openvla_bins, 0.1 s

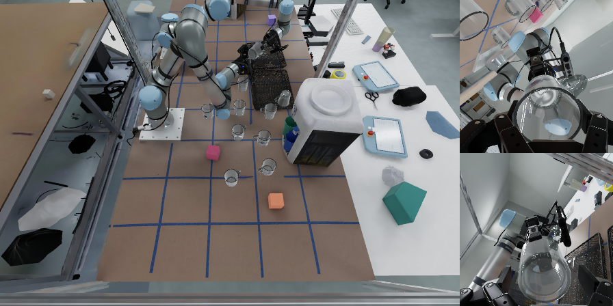R 140 -587 1167, 64 -68 36, 33 66 67, 87. L 163 -614 1180, -64 68 -36, 58 12 -81, 74. Camera 1004, -2 -48 -88

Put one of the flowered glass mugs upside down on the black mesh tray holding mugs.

128 127 128 128 128 128 255 128 128 128 128 128 128 98
